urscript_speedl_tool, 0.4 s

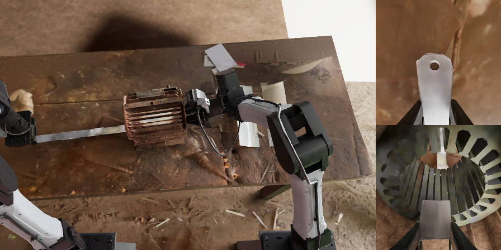R -14 811 374, -95 29 -15, -16 -1 99, 26. L -475 827 305, -4 100 0, -19 -1 98, 24. Camera 872, 1 92 39, 100 -1 0

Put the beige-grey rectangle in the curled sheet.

speedl(in_tool([-0.003, -0.003, 0.007, 0.00, -0.01, -0.01]), a=5) # right
rq_move(197) # right
speedl(in_tool([0.000, 0.000, 0.000, 0.00, 0.00, 0.00]), a=5) # left
rq_move(255) # left
